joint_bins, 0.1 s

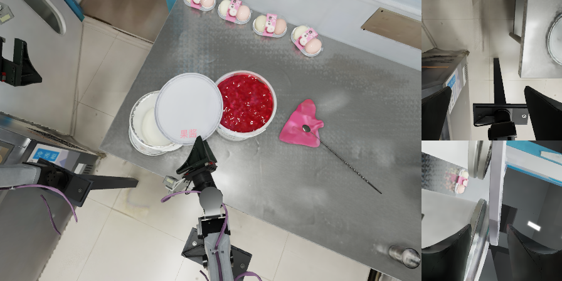R joints 31 70 13 47 -14 -108, 304 -117 171, 69 71 -15, -9 29 95, 42. L joints 11 85 109 -86 4 10, 275 357 307, 47 1 -88, 1 -100 -1, 87. Camera 208 -192 824, 17 7 -98, 40 -92 0

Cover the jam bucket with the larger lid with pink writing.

127 128 128 128 128 128 124 128 128 128 128 128 128 255
